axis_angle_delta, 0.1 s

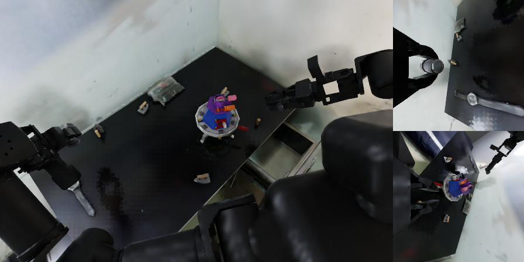R 419 -44 181, 35 74 -58, 91 -42 1, 26. L 419 641 174, 65 -2 -76, -33 90 -30, 41. Camera -29 326 767, 54 -12 -83, -21 -98 1

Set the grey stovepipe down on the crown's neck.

right position: 0.0 0.0 0.0; rotation: -0.52 -0.36 0.77 0.1; gripper: 2.6
left position: -2.0 -2.8 5.8; rotation: -0.72 -0.15 0.68 11.6; gripper: 0.0
